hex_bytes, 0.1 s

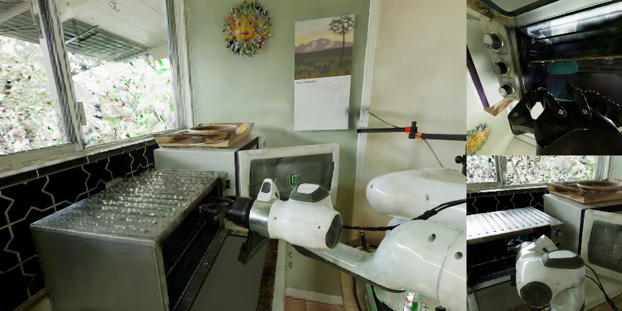R -91 269 574, -82 6 57, -57 -8 -82, 54. Camera 476, -1 22 97, 100 4 0

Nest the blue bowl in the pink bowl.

8027FF861800800800651
